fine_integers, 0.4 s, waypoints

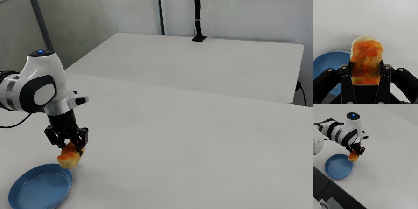R 437 56 86, -4 1 -100, 33 -94 -2, 51. Camera -13 -629 731, 68 49 -55, 51 -85 -12
43714,5596,8618,-30803,-5192,618,5051

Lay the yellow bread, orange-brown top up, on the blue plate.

36298,8013,8327,-30985,-4873,72,5037
